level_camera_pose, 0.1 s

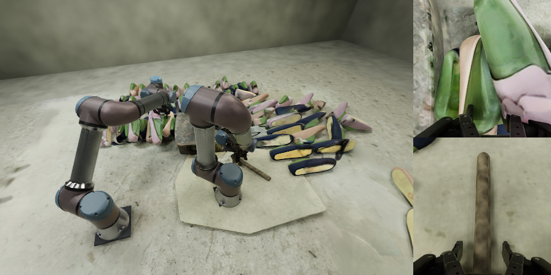R 236 949 763, 32 90 -29, -69 2 -72, 63. L -332 871 1143, 0 100 0, -100 0 -2, 46. Camera 890, 0 69 72, 100 0 0
R559737441532590471431502428063 L417718536500600500400500498046

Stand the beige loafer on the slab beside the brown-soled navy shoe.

R559737441532590471431502428064 L417718535500600500400500498046
